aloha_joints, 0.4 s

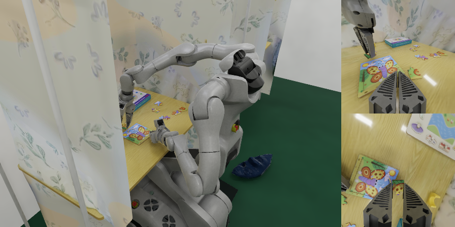R joints 5 4 -113 -56 23 -35 57, 600 74 47, 18 3 -98, 91 38 18, 38. L joints 112 28 22 -134 -14 36 5, 439 9 20, 75 -44 -49, -51 -86 0, 4. Camera -419 1022 1061, 48 -67 -56, -81 -58 0
[1.963, 0.486, 0.384, -2.345, -0.252, 0.636, 0.094, 0.03, 0.079, 0.078, -1.975, -0.973, 0.402, -0.603, 1.003, 0.32]

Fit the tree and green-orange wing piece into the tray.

[1.963, 0.486, 0.384, -2.345, -0.252, 0.636, 0.094, 0.04, 0.009, 0.155, -1.866, -0.929, 0.475, -0.924, 1.038, 0.29]
